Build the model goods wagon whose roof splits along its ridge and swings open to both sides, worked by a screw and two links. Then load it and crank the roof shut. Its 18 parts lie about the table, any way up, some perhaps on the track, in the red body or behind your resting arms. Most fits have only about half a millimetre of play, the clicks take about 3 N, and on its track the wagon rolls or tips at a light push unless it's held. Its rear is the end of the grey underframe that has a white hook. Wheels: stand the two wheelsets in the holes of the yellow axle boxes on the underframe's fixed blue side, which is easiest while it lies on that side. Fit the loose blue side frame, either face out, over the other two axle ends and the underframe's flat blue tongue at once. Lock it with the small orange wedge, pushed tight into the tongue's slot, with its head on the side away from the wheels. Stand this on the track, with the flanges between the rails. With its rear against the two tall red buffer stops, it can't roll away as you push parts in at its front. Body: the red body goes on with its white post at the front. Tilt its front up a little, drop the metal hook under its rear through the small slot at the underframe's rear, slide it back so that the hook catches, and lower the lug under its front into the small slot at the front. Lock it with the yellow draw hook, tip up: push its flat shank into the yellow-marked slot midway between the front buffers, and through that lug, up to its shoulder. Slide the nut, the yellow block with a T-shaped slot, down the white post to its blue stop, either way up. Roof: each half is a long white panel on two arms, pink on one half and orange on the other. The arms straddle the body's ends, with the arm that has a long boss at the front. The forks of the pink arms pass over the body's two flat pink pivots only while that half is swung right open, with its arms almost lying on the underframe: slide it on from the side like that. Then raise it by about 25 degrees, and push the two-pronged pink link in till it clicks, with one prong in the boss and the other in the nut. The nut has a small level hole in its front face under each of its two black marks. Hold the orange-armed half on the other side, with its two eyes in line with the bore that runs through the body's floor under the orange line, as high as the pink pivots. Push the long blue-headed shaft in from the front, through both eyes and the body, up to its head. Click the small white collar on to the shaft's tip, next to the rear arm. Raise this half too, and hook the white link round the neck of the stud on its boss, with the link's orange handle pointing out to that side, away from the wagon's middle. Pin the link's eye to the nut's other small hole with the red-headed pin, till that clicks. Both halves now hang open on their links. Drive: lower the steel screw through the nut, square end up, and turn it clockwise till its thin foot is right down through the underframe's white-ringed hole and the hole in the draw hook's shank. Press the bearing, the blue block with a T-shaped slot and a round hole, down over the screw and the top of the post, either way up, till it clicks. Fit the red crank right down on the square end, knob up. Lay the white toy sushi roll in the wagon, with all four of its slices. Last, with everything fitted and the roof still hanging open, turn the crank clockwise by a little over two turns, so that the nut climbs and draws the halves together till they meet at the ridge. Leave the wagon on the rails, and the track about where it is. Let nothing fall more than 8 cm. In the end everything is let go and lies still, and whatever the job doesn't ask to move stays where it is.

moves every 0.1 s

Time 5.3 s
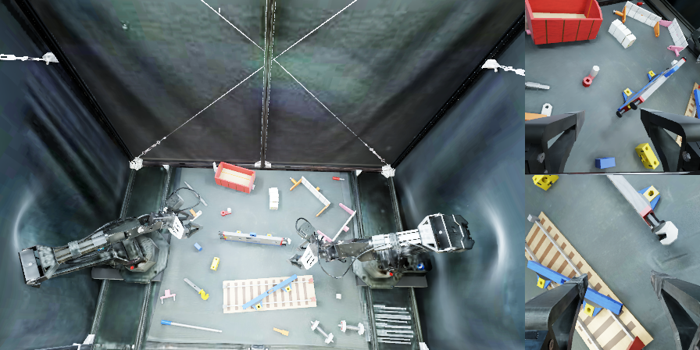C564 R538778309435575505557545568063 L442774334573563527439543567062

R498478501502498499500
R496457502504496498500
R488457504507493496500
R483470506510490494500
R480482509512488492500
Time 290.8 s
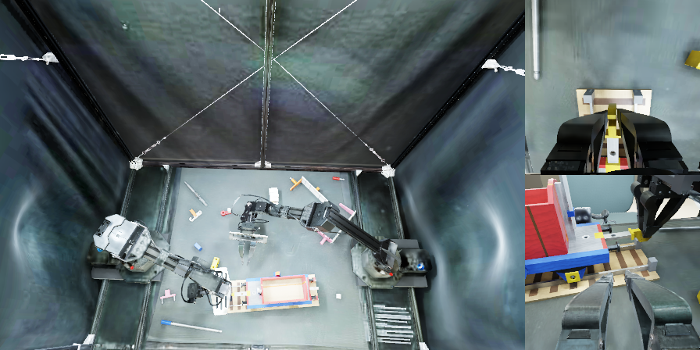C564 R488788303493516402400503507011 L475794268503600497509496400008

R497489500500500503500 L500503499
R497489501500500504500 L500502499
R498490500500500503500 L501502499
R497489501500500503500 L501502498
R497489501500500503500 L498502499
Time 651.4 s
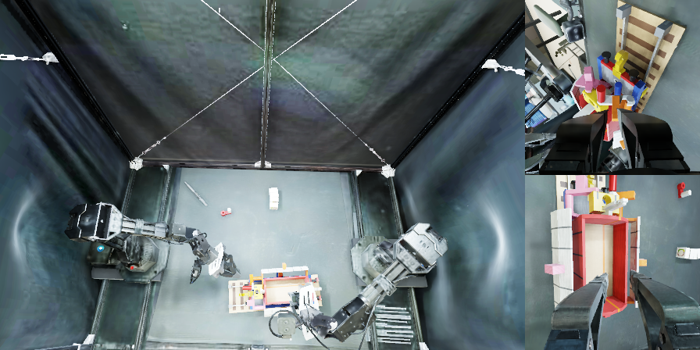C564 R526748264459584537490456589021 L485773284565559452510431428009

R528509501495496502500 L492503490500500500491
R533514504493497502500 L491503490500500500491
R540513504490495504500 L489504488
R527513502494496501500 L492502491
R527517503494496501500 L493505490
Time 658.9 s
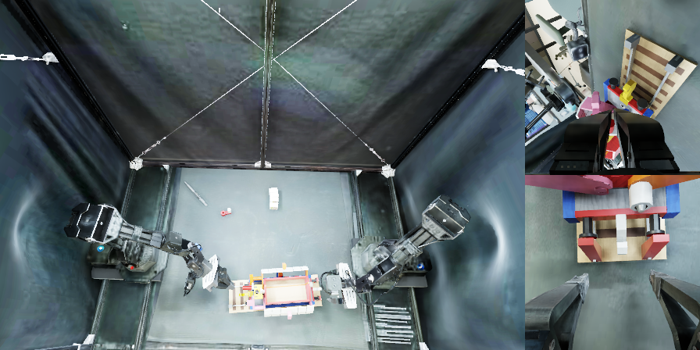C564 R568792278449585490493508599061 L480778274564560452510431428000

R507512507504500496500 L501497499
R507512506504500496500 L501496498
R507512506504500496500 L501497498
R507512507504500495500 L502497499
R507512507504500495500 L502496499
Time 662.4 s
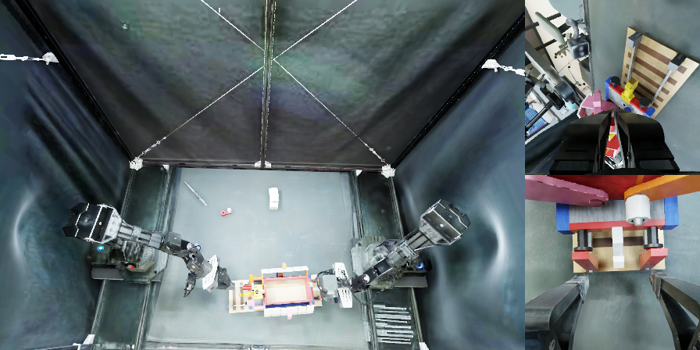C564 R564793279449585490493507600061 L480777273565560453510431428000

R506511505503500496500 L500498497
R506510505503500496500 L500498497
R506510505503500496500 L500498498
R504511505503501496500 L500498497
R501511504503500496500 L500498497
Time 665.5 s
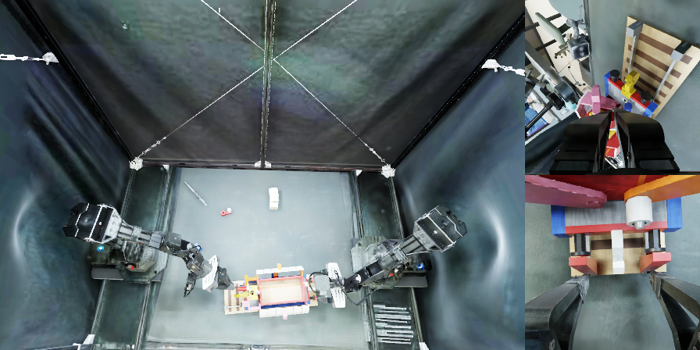C564 R559795279450586491493506600061 L480777273565560453510431428000

R502508503502501497500 L500499498
R503508503503499497500 L500499498
R503509504503500497500 L501499498
R503509504502500497500 L500499498
R503508503502500497500 L501498498
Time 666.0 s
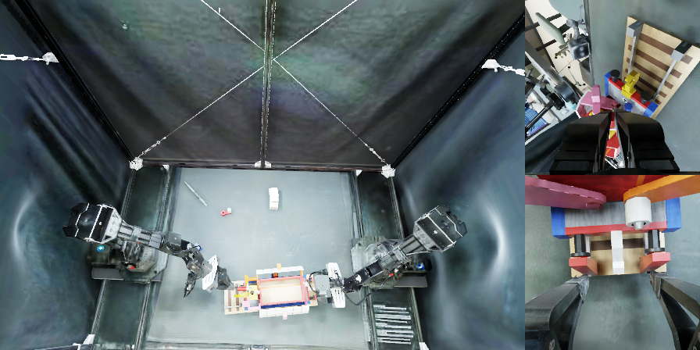C564 R559795279450586491493506600061 L480777273565560453510431428000

R503508503503499497500 L500499498
R503509503503500497500 L501498498
R503508503502500497500 L504499497
R503508503502500497500 L507500496
R503508503502500497500 L508500496
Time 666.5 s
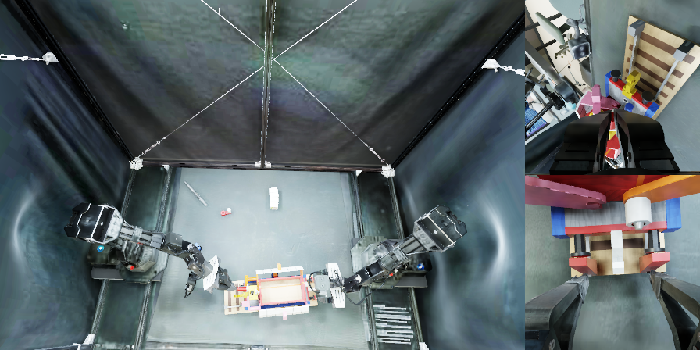C564 R559795279450586491493506600061 L481777273565560452511431428000

R503508503502500497500 L507500496
R503509503502500497500 L507499499
R503509503502500497500 L507498501
R503509504503500497500 L506498501
R503509504503500497500 L507498502
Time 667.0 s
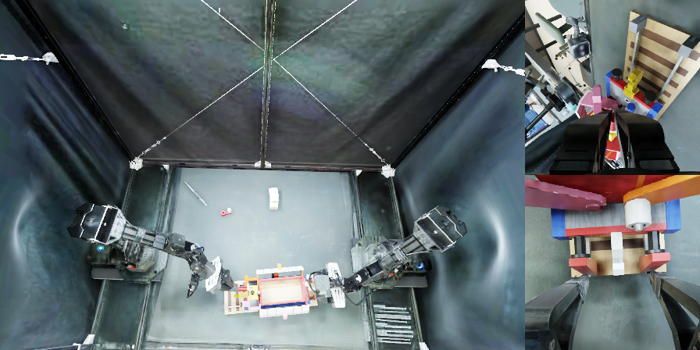C564 R559795279450586491493506600061 L483778272564560452510432428000

R503509503503500497500 L506498502
R503509503503499497500 L505498502
R503508503502499497500 L504497502
R503508503502499497500 L503496502
R503509503502500497500 L503496502
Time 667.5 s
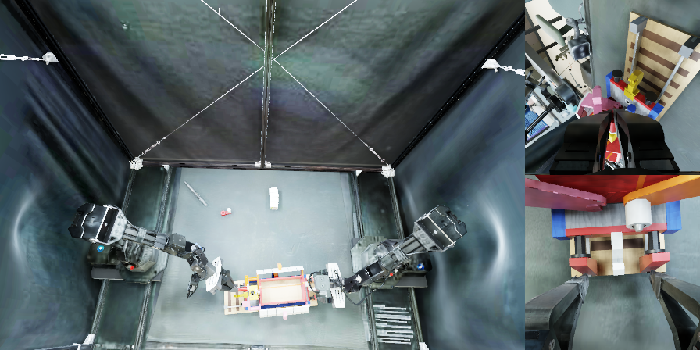C564 R559795279450586491493506600061 L483778272564560451509432428000

R503509503502500497500 L503496502
R503509504503500497500 L503496502
R503508503502499497500 L503496502
R503509504503499497500 L503496502
R504509503502500497500 L503496502
R504509503502500497500 L503496503
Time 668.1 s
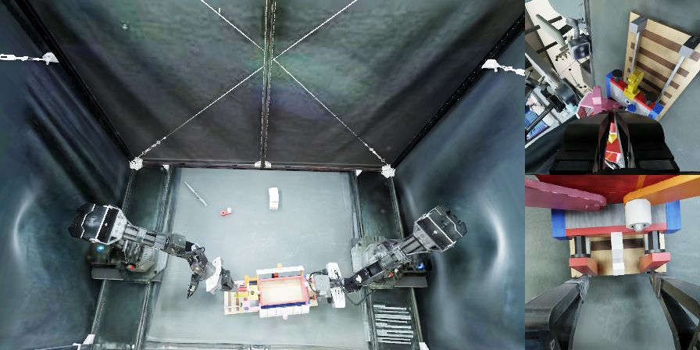C564 R559795279449586491493506600061 L483778272564560452509432428000

R504509504503500496500 L503496503
R503509504503500497500 L503496502
R503509503502500497500 L503495502
R504509504503500497500 L503496502
R503509504502500496500 L503496502
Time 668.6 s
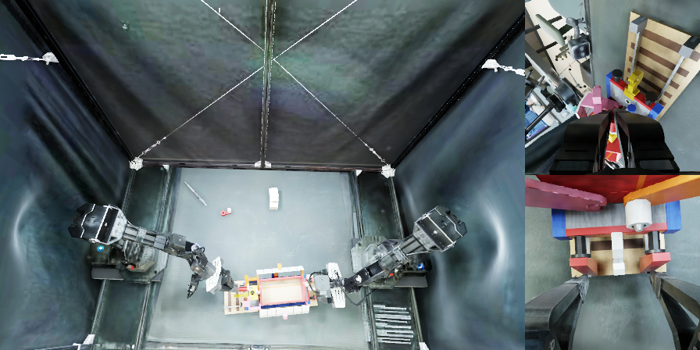C564 R559795279449586491493506600061 L483778272564560452510432428000

R503509504502499496500 L503496502
R503509503502500497500 L503496502
R503509504502501497500 L503496502
R503508504503500497500 L503496502
R503509504503500497500 L503497502
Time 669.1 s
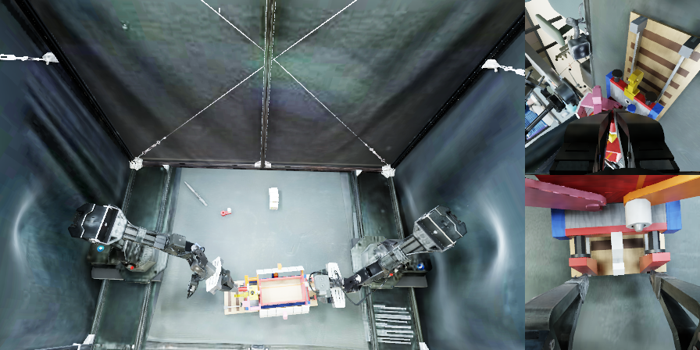C564 R559795279450586491493506600061 L483778272564560452510432428000

R503508503502500497500 L503497502
R511503504502500497500 L495495501
R518498504502500497500 L485495500
R523488505502500497500 L473490505501494499500
R526483505503500496500 L466486507502490498500
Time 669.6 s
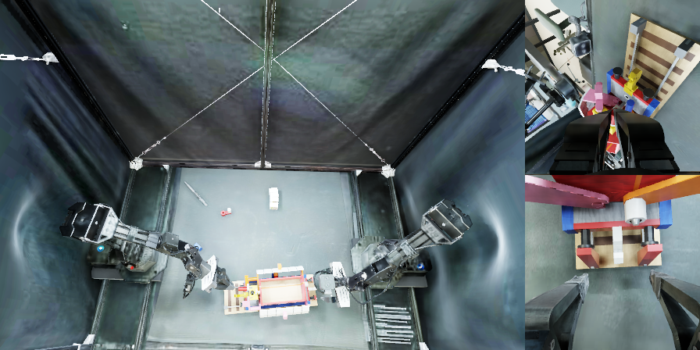C564 R562788279448585491492506599061 L478774274568559456512432428000

R523477506502501495500 L467486515502486498500
R520475505502501494500 L471491523502485499500
R512476502501502495500 L478496524502486501500
R508473499501501496500 L482499525501487501500
R505470499502500496500 L484500525500487501500
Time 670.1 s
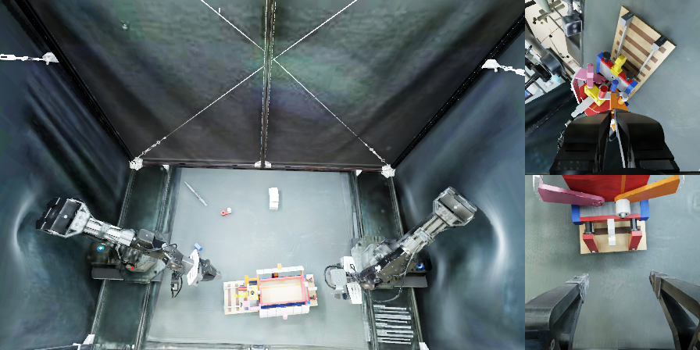C564 R568774281449586491493506600061 L469768283577557473525433431000

R504467499502500496500 L484501528500486501500
R502480499502500497500 L488503520500490502500
R500479499501499497500 L489504521500490502500
R497473498501497498500 L489505524499488502500
R495466499501497499500 L488505529499486502500
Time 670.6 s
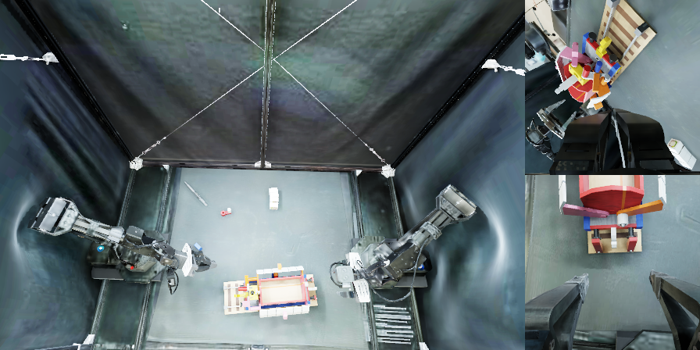C564 R568761281449586490491507599061 L465767291581557484535432436000

R495478500 L491505522499490502500
R485484502498494501500 L490506528499487503500
R474484503496488503500 L488506535499483503500
R475488504496492503500 L489506530499486503500
R472494503493492504500 L489507531499485504500
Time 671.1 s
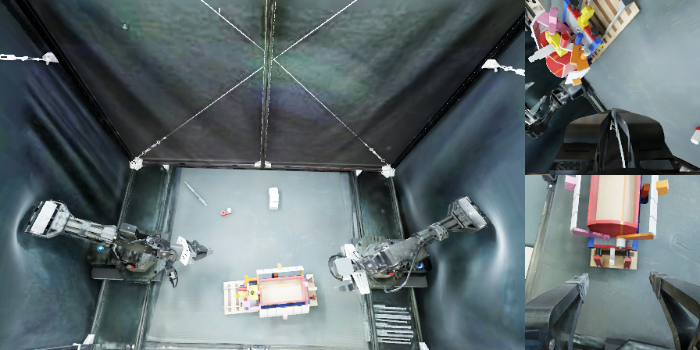C564 R562749283445581479477509597061 L461767304582558501549431447000

R469499499492486505500 L488508536499482505500
R473502503493492503500 L491508528500486504500
R471506504491493502500 L490509529499485505500
R468507500490487504500 L489509534499483507500
R460507506489486505500 L488510541498479508500
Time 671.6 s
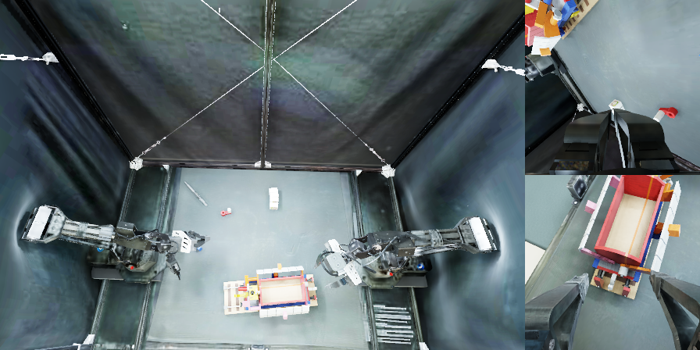C564 R553748284444574463455511589061 L457769316577562517563433461000

R459506507487487505500 L489507541498478508500
R460506505486485505500 L491507540498478509500
R460505505486485505500 L491507538497479510500
R460504506485484505500 L492508537497479510500
R460504506486484506500 L492508536497479510500
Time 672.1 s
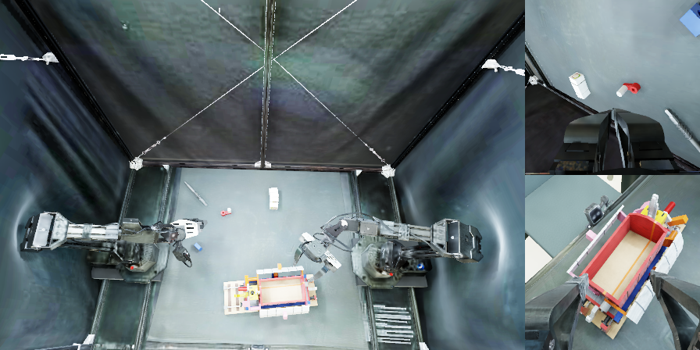C564 R536749288450559437429514569061 L453772334557573538581442490000

R461504507486483506500 L492509534497480511500
R461503507487483506500 L492509534496480511500
R462504507487483507500 L492511533496480511500
R462504508487483507500 L492511533496480511500
R462503508487483507500 L492512531495480512500
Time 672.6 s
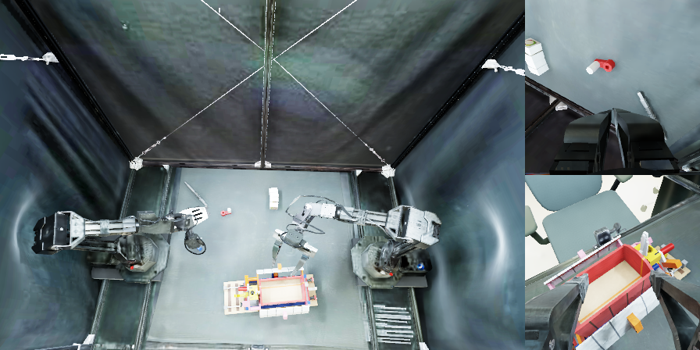C564 R520749291465542417411513544061 L450777348530583547588457519000

R463503509487483507500 L492512530495481511500
R463504509487483508500 L492514529495481512500
R464504509488483509500 L492514528495481512500
R464505510488483509500 L492516526494481512500
R464506509488482509500 L492517525493481512500
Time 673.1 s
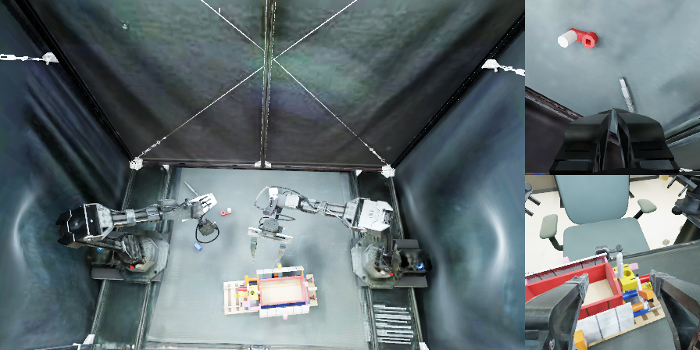C564 R503749295485526405401504517061 L447784360501590544585476547000

R472517506490486507500 L493515521494484511500
R482525503493491504500 L494512516496488509500
R489527500495494502500 L496510511497491507500
R491523500495496501500 L497508509497493505500
R493520499496496501500 L497506508498495504500
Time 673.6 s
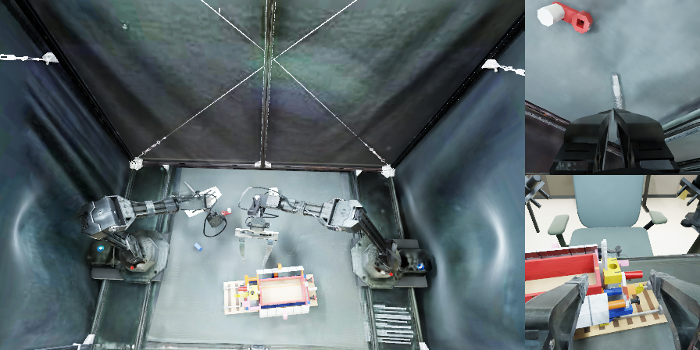C564 R496758297496519402400499504061 L445789365484592536578489562000

R495513500497498500500 L497505508498494504530
R498507498497499500500 L497507508498494505530
R498505499 L496507508498494505521
R499505498 L497506508498495505500
R499505499 L497505507498495504500
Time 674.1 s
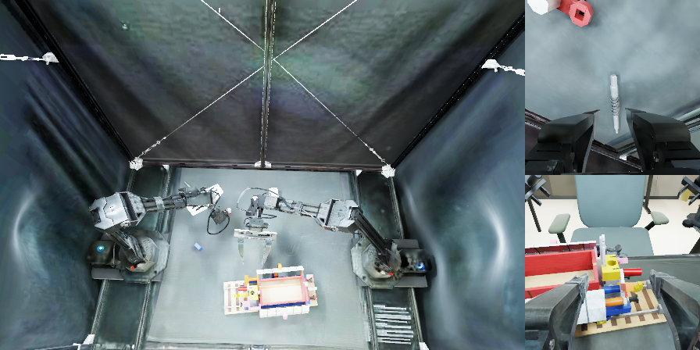C564 R496759298497519402400498503061 L445792368475592531573496568029

R499504498 L497505507498495504500
R499504499 L497504506499496503500
R499504498 L497501505
R499504499 L498500504
R499504499 L499499503
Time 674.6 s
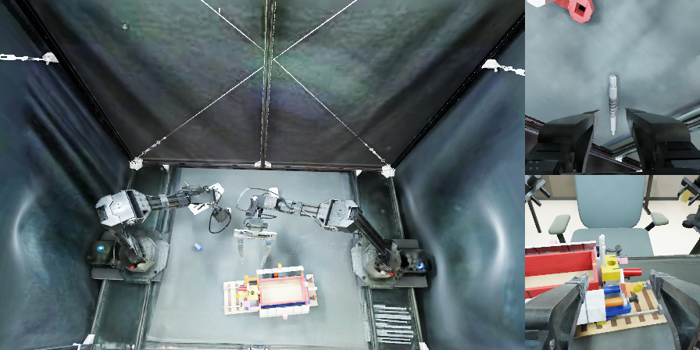C564 R496760297497518402400498503061 L444794368472592528570500571029

R499503499 L499498504
R499503499 L499499503
R499502499 L498499503
R499502499 L499498503
R500502499 L499498504
L498499504
L498499503
L499498503
R500502499 L498499503
L498499503
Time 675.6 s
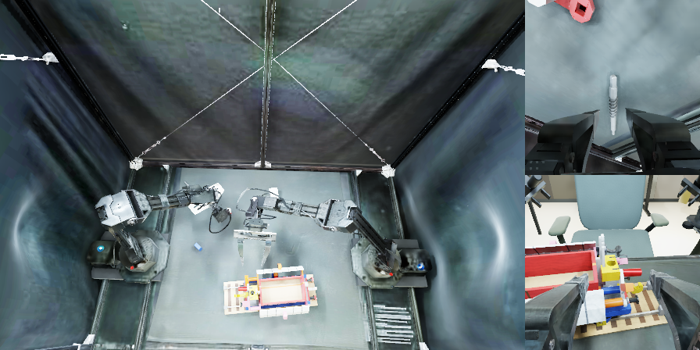C564 R495760297497517401400498503061 L444794369472592528570500571029

L498499503
L499498503
L498499503
L498499503
L498499503
L498499503
L496509504
L493519504500499502500
L493518503
L493518502
L493518501
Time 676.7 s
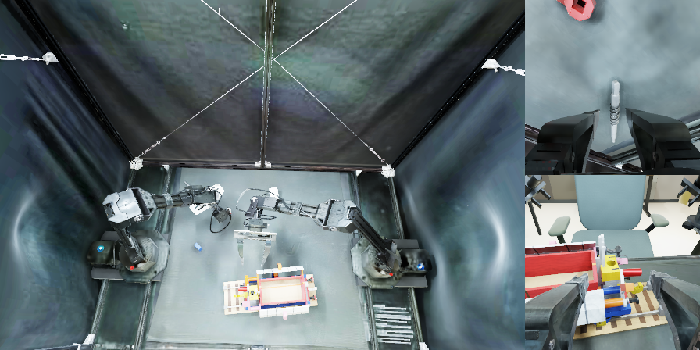C564 R495760297497516401400498503061 L444799370471591528569500572029

L493516500
L493514500
L494513500
L494511500
L494509500
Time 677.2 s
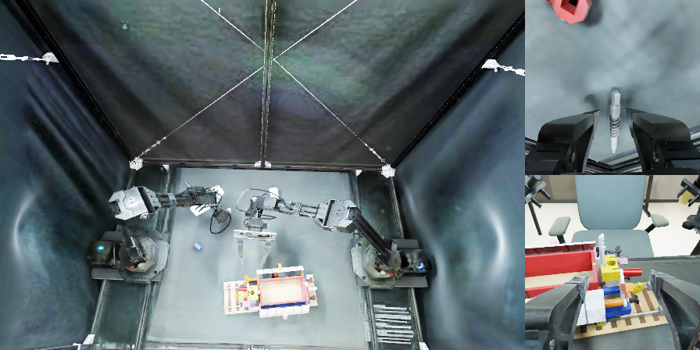C564 R495760297497516401400498503061 L443805371471591528569500572029

L494509499
L494509499
L495506499
L495503499
L497501499499501501500
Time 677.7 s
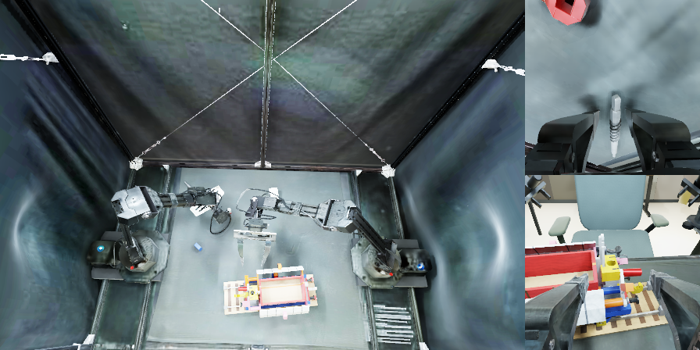C564 R495760297497516401400498503061 L443807371471591528569500572029

L499499499499501500500
hold
hold
hold
L498499499
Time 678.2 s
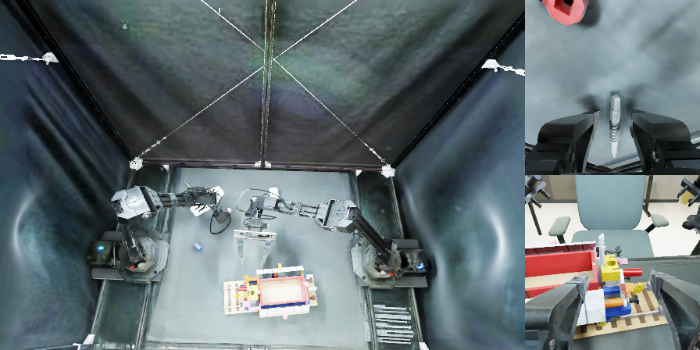C564 R495760297497516401400498503061 L443807371471591528569500572029

hold
hold
hold
hold
hold
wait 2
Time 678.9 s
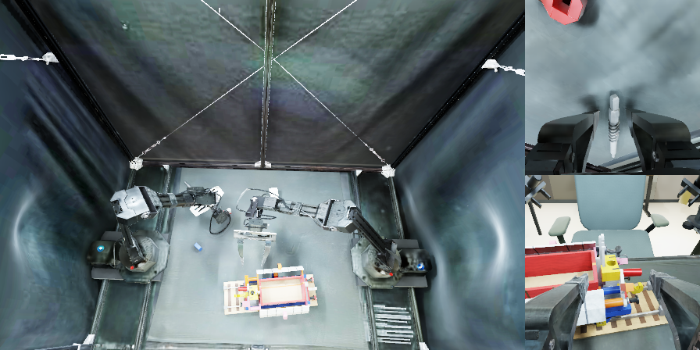C564 R495760297497516401400498503061 L442806371471592528569500572029

hold
hold
L501500501501500500471
L500500501501501500471
L500501500500501500484
L500500499500500500491
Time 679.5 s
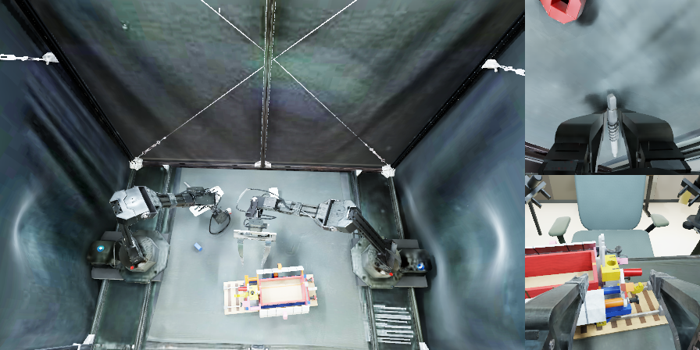C564 R495760297497516401400498503061 L442806371471591528570500571010

L500500499500499500491
L500500500500500501491
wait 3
L502500500
hold
hold
L501490500
L501478500
L502468501
L503465501
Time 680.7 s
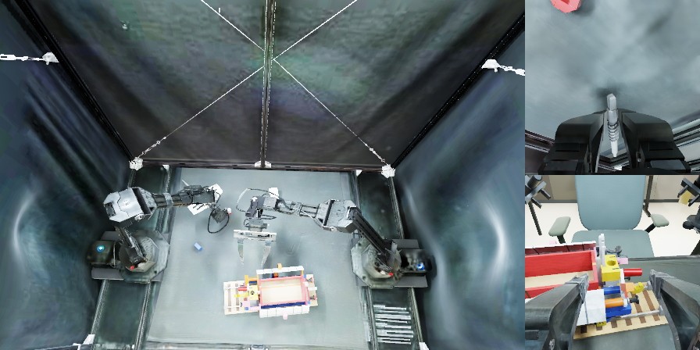C564 R495760297497516401400498503061 L442800371470591528570502571010

L503477501
L503488501
L504495501
L504497502
L503497502
L504497501
L503497502
L504497501
L504497502
L504497502
L503497501
L504497502
L503497502
L504480497506499492491
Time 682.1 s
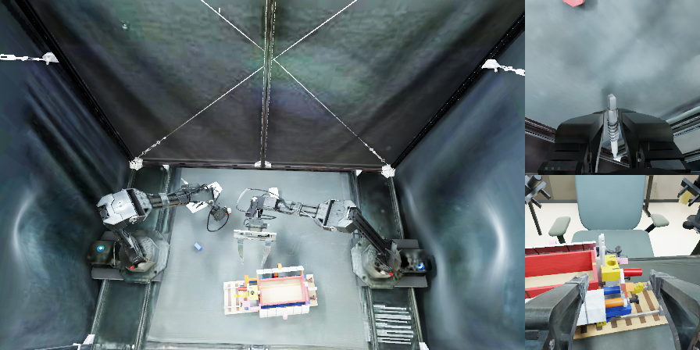C564 R495760297497516401400498503061 L442795371471591528569500572010

L505462492511498486491
L505457487513497482491
L505461484513496482491
L506467482512495482491
L505471481511495482491
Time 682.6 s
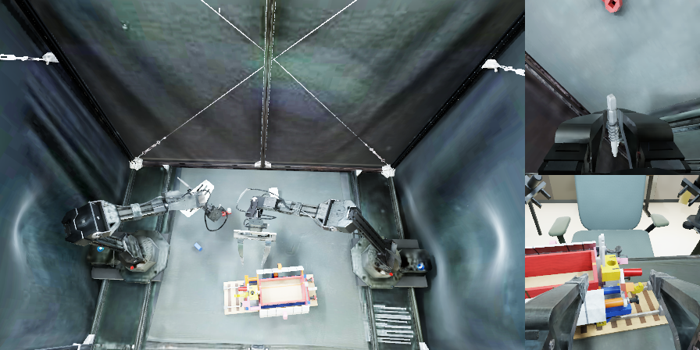C564 R495760297497516401400498503061 L442777365492590544559469574010

L506473479510497481491
L506474478509498481491
L507476476507499480491
L508478475506500480491
L508479474505501479491
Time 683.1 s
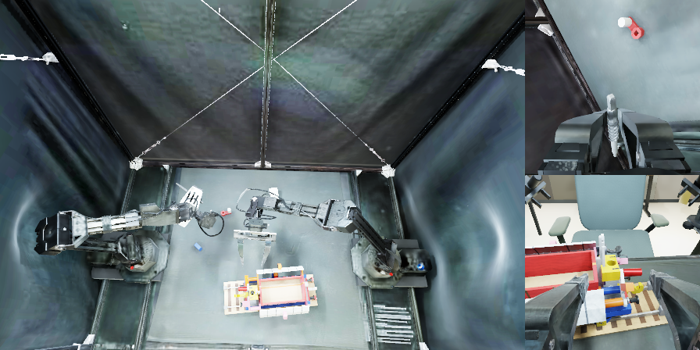C564 R495760297497516401400498503061 L443765355518582554541444572010

L509480472504502479491
L510482471501503479491
L510482472500504479491
L511483471499505479491
L512484470498506479491
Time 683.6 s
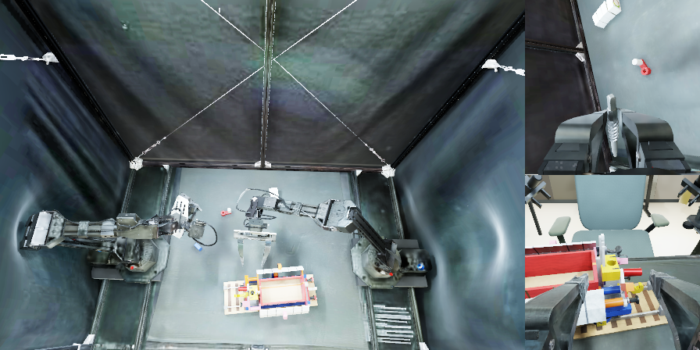C564 R495760297497516401400499503061 L445755343546570554521432570010

L513485467496507480491
L513485467494507481491
L514487465492507482491
L515486464491508482491
L516487462490509484491
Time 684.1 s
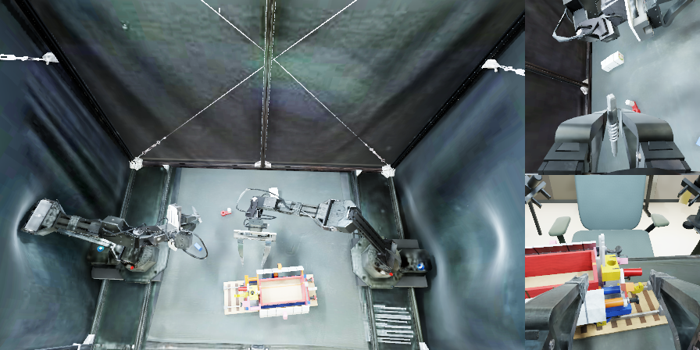C564 R495760297497516401400499503061 L449748329571557541506437577010

L517487460490509485491
L513492472493506491491
L514493471493506492491
L515492469491505491491
L515491468492506492491
